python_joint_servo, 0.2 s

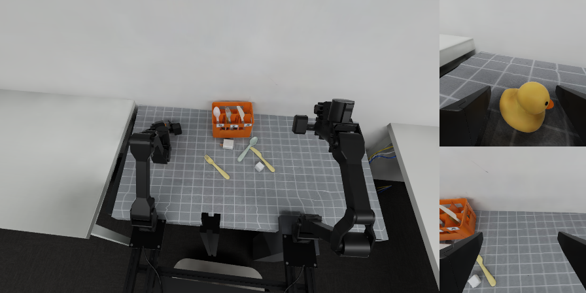R joints 1 70 75 -45 0 0, 351 -296 332, 76 0 -65, 2 -100 1, 86. L joints -1 137 47 73 -20 -7, 494 353 21, 90 33 -27, 35 -94 1, 75. Camera -154 29 1009, 48 1 -88, 7 -100 2
right.servo_j([0.015, 1.220, 1.304, -0.790, 0.006, -0.005])
right.gripper.move(0.086)
left.servo_j([-0.015, 2.388, 0.820, 1.276, -0.350, -0.114])
left.gripper.move(0.075)

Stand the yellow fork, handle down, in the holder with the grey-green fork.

left.servo_j([-0.018, 2.324, 0.791, 1.239, -0.352, -0.116])
left.gripper.move(0.074)
